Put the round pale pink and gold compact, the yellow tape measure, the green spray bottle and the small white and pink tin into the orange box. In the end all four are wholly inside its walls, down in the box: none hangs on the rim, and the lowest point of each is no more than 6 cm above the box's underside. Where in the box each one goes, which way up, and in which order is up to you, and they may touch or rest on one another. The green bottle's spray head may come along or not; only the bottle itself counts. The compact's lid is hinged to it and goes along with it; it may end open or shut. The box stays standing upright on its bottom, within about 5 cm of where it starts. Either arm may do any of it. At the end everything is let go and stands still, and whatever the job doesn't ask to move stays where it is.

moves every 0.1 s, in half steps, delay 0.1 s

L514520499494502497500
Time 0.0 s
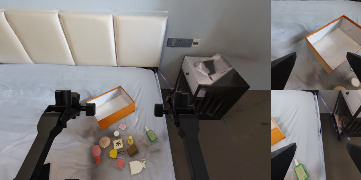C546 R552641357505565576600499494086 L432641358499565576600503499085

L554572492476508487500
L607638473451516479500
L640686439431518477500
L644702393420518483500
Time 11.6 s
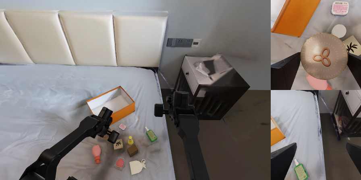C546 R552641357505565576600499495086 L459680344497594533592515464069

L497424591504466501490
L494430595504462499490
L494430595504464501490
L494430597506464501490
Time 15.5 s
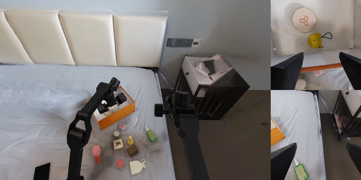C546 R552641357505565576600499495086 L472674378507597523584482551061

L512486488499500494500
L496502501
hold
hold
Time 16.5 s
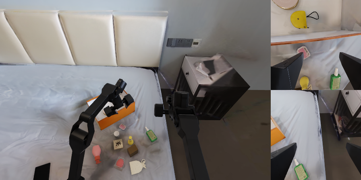C546 R552641357505565576600499495086 L503686367524597503585477548061

L733610355444516473500
L650574386460510484500
L563530449483504495500
L509504494
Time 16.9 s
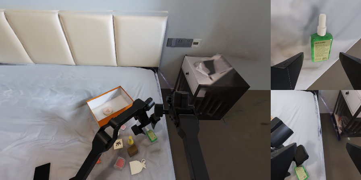C546 R552641357505565576600499495086 L529699348533592479585480548061

L497496506
hold
hold
hold
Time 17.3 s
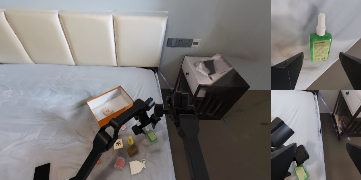C546 R552641357505565576600499495086 L528699349533592480585480549061

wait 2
L505510497
L507516495
L507522493
L507522495
L507520495
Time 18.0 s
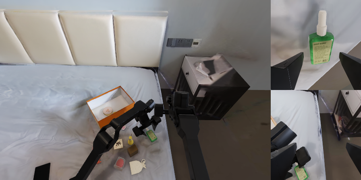C546 R552641357505565576600499495086 L530702347533592480585480548061

L507522495
L507522495
L509522496
L505516497
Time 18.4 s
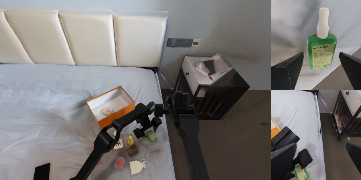C546 R552641357505565576600499495086 L531706346533592480585480548061

L504508499
L500504500498500500466
L500502500500500498466
L500500500500500498479
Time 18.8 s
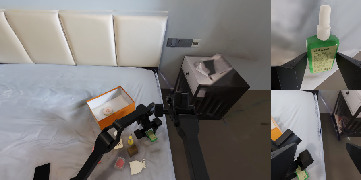C546 R552641357505565576600499495086 L532708346533592480585480548042

L500500498500500500485
L500498500500500500485
L500500502500500500485
L489470514502500498490
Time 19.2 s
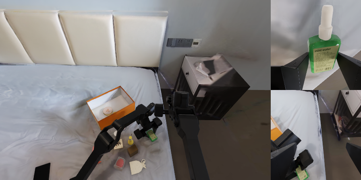C546 R552641357505565576600499495086 L532707347533592480585480548042

L476440530507498495490
L457424553514490490490
L443424565516482489490
L435428573521478488490
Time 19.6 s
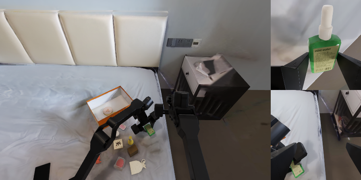C546 R552641357505565576600499495086 L523693357540591491580470553042

L433430573523478486490
L433434573525478486490
L433434575527478487490
L433432575527478489490
